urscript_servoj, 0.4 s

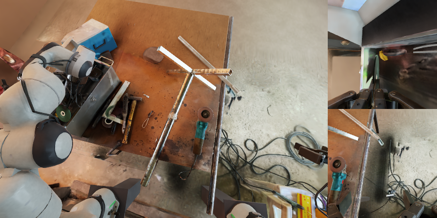R joints -6 -65 -8 -162 0 125 -9, 348 -445 413, 50 2 -87, -4 -100 -4, 88. L joints 6 38 4 -86 33 79 -63, 483 634 212, -69 47 -55, 54 -16 -83, 3. Camera 266 43 934, 33 5 -94, 9 -100 -3
servoj([-0.1118, -1.1350, -0.1309, -2.8234, -0.0026, 2.1880, -0.1512]) # right
rq_move(0) # right
servoj([0.1007, 0.6680, 0.0686, -1.4992, 0.5805, 1.3707, -1.1029]) # left
rq_move(245) # left

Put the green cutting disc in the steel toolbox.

servoj([0.1035, 0.6795, 0.0620, -1.4709, 0.5340, 1.3578, -1.0925]) # left
rq_move(255) # left
